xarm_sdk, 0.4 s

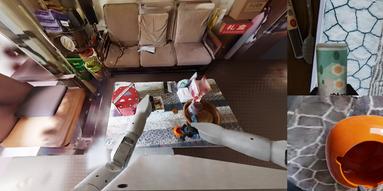R 292 -296 100, 1 -1 -100, 72 70 0, 36. L 510 -20 113, -8 -21 -97, -97 -23 13, 23. Base. Camera 158 59 997, 52 1 -86, -1 -100 -2
right.set_servo_cartesian([292.2, -296.5, 99.7, -179.9, 0.5, 134.3])
right.set_gripper_position(339)
left.set_servo_cartesian([510.1, -19.5, 113.5, 172.3, -10.4, -75.4])
left.set_gripper_position(213)
base.move(0.0, 0.0, 0.0)

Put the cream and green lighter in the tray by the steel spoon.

right.set_servo_cartesian([292.3, -296.5, 99.7, -179.9, 0.5, 134.3])
right.set_gripper_position(355)
left.set_servo_cartesian([539.2, -44.7, 107.0, 172.3, -10.3, -79.0])
left.set_gripper_position(151)
